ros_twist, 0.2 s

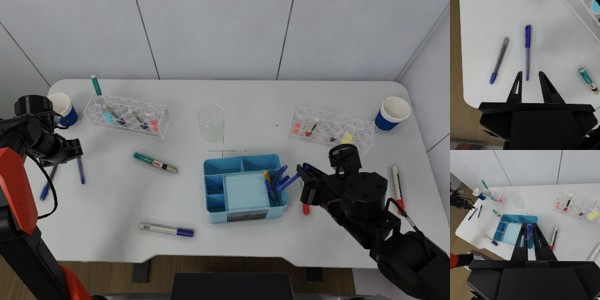R 274 -158 236, 80 43 -42, 34 -90 -28, 9. L 371 418 69, 25 8 -97, 36 -93 1, 32. Camera 5 -5 853, 45 1 -89, 1 -100 -1

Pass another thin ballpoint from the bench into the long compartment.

right_twist: {linear: {x: 0.000, y: 0.000, z: 0.000}, angular: {x: 0.00, y: 0.00, z: 0.00}}
right_gripper: {position: 0.000}
left_twist: {linear: {x: -0.002, y: 0.000, z: -0.003}, angular: {x: 0.00, y: 0.00, z: 0.00}}
left_gripper: {position: 0.032}
